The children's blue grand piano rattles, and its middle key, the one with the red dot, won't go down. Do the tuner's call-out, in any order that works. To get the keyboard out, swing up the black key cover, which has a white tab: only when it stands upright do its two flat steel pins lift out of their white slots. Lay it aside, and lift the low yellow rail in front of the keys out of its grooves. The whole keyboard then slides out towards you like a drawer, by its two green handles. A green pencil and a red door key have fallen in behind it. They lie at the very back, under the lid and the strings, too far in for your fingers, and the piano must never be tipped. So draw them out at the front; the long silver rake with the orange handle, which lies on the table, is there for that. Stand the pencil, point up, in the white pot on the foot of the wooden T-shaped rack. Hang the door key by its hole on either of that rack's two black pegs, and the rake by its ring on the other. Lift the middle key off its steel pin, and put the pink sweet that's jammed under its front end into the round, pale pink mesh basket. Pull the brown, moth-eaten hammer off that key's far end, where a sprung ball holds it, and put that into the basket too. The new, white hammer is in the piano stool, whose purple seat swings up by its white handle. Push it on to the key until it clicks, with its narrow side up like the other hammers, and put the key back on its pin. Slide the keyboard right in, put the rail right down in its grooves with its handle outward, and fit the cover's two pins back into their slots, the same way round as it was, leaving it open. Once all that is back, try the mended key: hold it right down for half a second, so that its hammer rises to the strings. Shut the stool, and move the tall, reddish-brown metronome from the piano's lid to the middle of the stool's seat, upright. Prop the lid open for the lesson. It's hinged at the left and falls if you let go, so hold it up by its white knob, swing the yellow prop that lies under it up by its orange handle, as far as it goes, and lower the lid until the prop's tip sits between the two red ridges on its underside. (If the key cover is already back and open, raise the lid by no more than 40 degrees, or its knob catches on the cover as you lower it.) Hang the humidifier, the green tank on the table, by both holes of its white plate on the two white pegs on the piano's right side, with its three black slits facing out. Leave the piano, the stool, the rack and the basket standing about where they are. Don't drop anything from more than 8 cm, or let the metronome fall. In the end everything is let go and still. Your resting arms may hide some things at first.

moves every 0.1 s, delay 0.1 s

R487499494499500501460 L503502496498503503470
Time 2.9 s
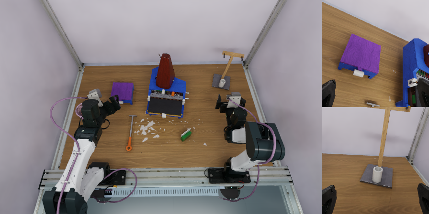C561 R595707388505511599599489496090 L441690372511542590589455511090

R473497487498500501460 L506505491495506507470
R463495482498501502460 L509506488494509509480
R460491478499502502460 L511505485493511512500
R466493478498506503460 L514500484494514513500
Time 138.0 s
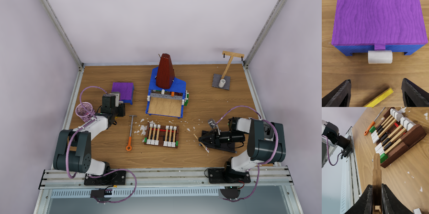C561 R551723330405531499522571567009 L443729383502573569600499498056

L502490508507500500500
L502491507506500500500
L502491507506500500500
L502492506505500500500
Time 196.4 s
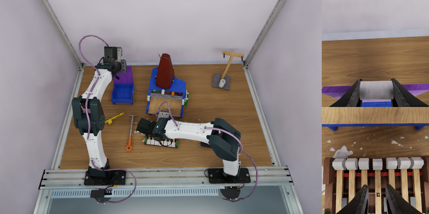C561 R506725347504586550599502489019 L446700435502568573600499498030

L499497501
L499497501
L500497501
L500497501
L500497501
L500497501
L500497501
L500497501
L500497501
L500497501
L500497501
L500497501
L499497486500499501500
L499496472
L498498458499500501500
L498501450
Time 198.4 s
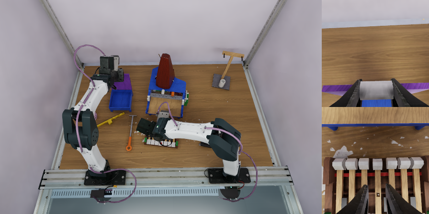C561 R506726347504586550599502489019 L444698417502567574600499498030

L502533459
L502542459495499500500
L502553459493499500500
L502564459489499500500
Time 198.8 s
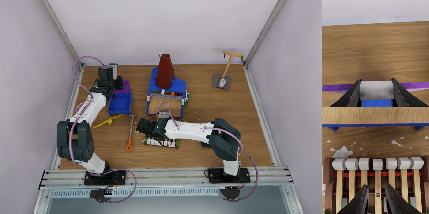C561 R506726347504586550599502489019 L444698408502560580600499498030

L502564466486499501500
L502576466482499501500
L502576470480499501500
L502576470478500501500
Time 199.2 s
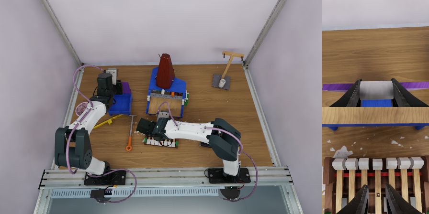C561 R506726347504586550599502489019 L444698404502552586600499498030

L502576471475500501500
L502576471474500501500
L502576471473500501500
L502576471473500501500
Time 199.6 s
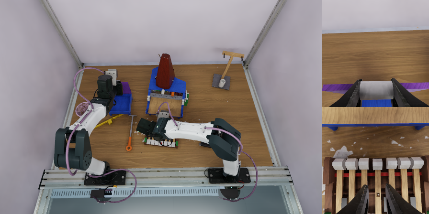C561 R506726347504586550599502489019 L444698404502549587600499498030

L502574471473500501500
L502574471473500501500
L502574470473500501500
L502574470473500501500
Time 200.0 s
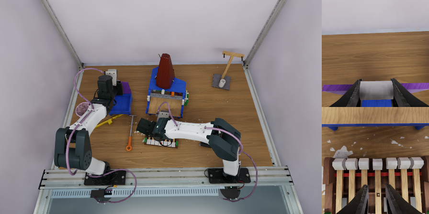C561 R506726347504586550599502489019 L444698404502548588600500498030

L502574470472500501500
L502574470472500501500
L502574470472500501500
L500500500500500500500
hold
L500503499
L500504499
L500504504496500500500
L500504509494499501500
L501504514491499501500
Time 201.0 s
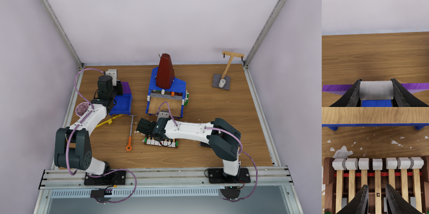C561 R506726347504586550599502489019 L444698405501548588600500499030

L501504518489499501500
L500505517489500501500
L500506514489500501500
L501506511490500500500
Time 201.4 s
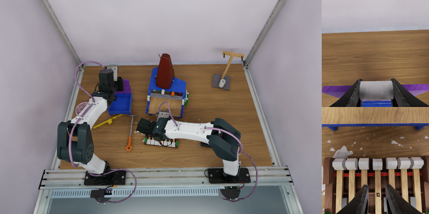C561 R506726347504586550599502489019 L444698409501553585600500499030

L501506507492500500500
L501506507493500500500
L501506507493501500500
L501506510492501500500
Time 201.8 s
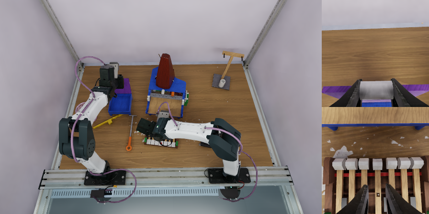C561 R506726347504586550599502489019 L444698412500558581600500500030

L501506509492501500500
L501505506494501500500
L501505502496501500500
L501505501497501500500
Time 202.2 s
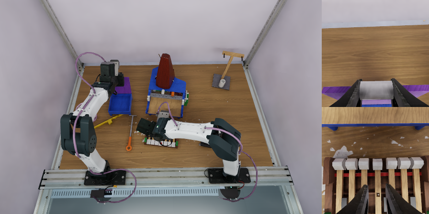C561 R506726347504586550599502489019 L444699414500562578600500500030

L501504501497501500500
L501504501497501500500
L501504501
L501504501
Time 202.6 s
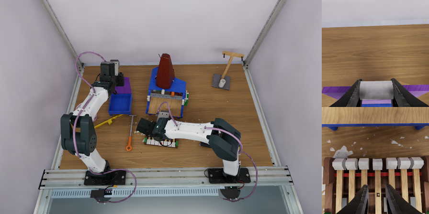C561 R506726347504586550599502489019 L444699414500563578600500500030

L501504500
L501504499
L501503499
L501503499
